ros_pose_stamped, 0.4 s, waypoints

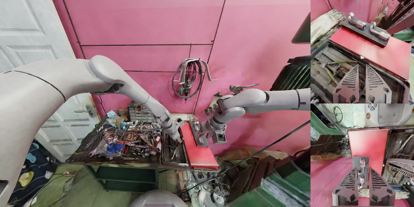R 460 -309 138, 33 -8 -94, 10 99 -5, 45. L 495 -160 50, 18 -44 -88, -90 -44 4, 23. Base. Camera 46 24 649, 86 1 -50, 1 -100 0
right_pose: {position: {x: 0.4598, y: -0.3092, z: 0.1383}, orientation: {x: 0.042, y: 0.984, z: -0.035, w: 0.171}}
right_gripper: {position: 0.0448}
left_pose: {position: {x: 0.4947, y: -0.1604, z: 0.0501}, orientation: {x: 0.825, y: -0.508, z: 0.199, w: 0.146}}
left_gripper: {position: 0.0234}
base: {forward: 0.0000, left: 0.0000, turn_left: 0.000}

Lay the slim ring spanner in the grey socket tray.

right_pose: {position: {x: 0.4599, y: -0.3092, z: 0.1384}, orientation: {x: 0.042, y: 0.984, z: -0.035, w: 0.172}}
right_gripper: {position: 0.0461}
left_pose: {position: {x: 0.4960, y: -0.1610, z: 0.0475}, orientation: {x: 0.824, y: -0.507, z: 0.204, w: 0.148}}
left_gripper: {position: 0.0384}
base: {forward: -0.0002, left: 0.0003, turn_left: -0.001}
